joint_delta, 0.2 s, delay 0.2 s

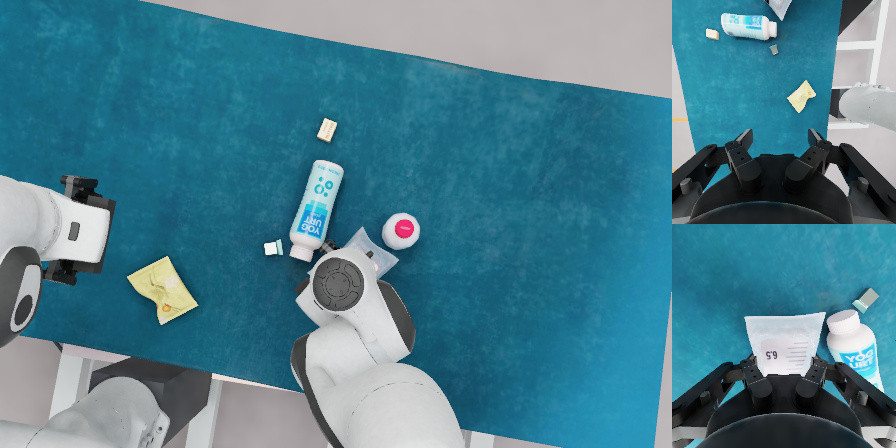R joints 26 -4 -10 -166 -25 165 -148, 336 -144 59, 9 -8 -99, 60 80 -1, 69. L joints -1 -42 0 -153 0 112 46, 327 246 306, 1 0 -100, -100 3 -1, 85. Camera 317 -118 1198, 9 2 -100, 15 -99 0

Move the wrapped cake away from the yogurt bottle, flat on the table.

R500493501500501498498461
